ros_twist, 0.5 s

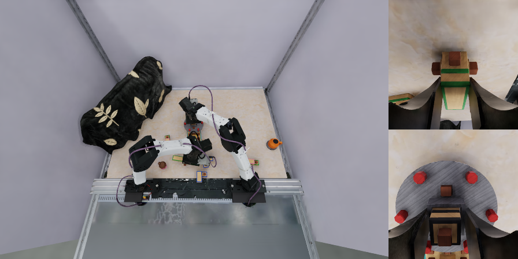R 408 8 71, 50 2 -87, 6 -100 1, 44. L 148 54 44, 0 9 -100, -99 17 1, 31. Camera -150 -21 979, 48 2 -88, 1 -100 -2

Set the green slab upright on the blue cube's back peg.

right_twist: {linear: {x: 0.002, y: 0.004, z: 0.010}, angular: {x: 0.01, y: -0.01, z: 0.00}}
right_gripper: {position: 0.060}
left_twist: {linear: {x: 0.038, y: -0.023, z: 0.050}, angular: {x: -0.26, y: -0.68, z: 0.33}}
left_gripper: {position: 0.021}
